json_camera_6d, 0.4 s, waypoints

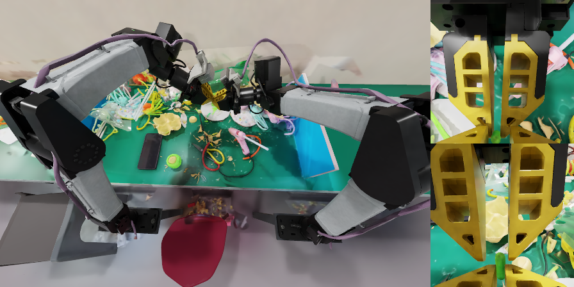R 0 -151 481, -95 4 30, 10 -90 43, 5. L -21 -159 465, 80 32 51, -9 90 -43, 13. Camera 550, -2 -42 -91
{"right": {"position": [0.000, -0.151, 0.481], "rotation": [-0.289, -0.438, -0.851, 0.103, -0.898, 0.427], "gripper": 0.005}, "left": {"position": [-0.021, -0.159, 0.465], "rotation": [0.597, -0.294, -0.747, -0.090, 0.900, -0.426], "gripper": 0.013}}

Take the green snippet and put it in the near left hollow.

{"right": {"position": [0.000, -0.151, 0.481], "rotation": [-0.289, -0.438, -0.851, 0.103, -0.898, 0.427], "gripper": 0.000}, "left": {"position": [-0.022, -0.159, 0.469], "rotation": [0.593, -0.294, -0.750, -0.090, 0.901, -0.425], "gripper": 0.014}}
